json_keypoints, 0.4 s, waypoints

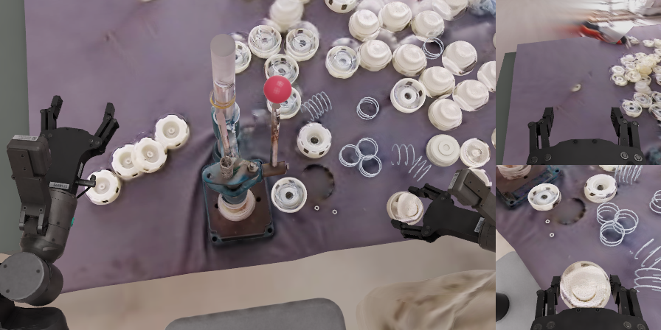R 349 -299 47, 46 64 -61, 76 -64 -9, 63. L 543 200 238, 95 -29 -16, -29 -96 1, 72. Camera 224 2 1011, 25 -4 -97, -15 -99 0
{"right": {"points": [293.1, -376.0, 120.6, 317.1, -272.8, 50.7, 380.3, -325.6, 43.4]}, "left": {"points": [429.5, 234.6, 256.6, 529.6, 156.0, 238.2, 556.3, 244.5, 237.6]}}

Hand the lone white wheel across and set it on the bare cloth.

{"right": {"points": [277.4, -300.8, 167.0, 289.3, -180.2, 136.6, 341.5, -213.6, 104.5]}, "left": {"points": [356.0, 232.6, 227.8, 430.0, 128.5, 242.8, 480.0, 205.9, 248.9]}}
